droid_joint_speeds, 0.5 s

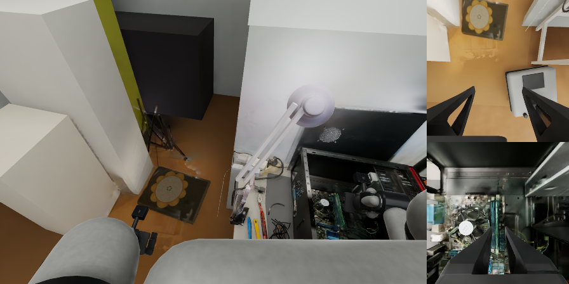R joints 19 30 24 -100 20 55 -12, 411 -457 95, 45 -11 -89, -24 -97 0, 24. L joints 40 42 11 -120 18 50 -12, 297 317 37, 33 -6 -94, -17 -99 1, 89. Torso joints 682. Base. Camera 65 62 790, 70 0 -72, 0 -100 1

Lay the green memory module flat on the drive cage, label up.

[-0.02, -0.02, -0.04, 0.12, -0.03, -0.09, -0.01, 0.74, 0.00, 0.00, 0.00, 0.00, 0.00, 0.00, 0.00, 0.01, 0.000, 0.000, 0.000, 0.000]
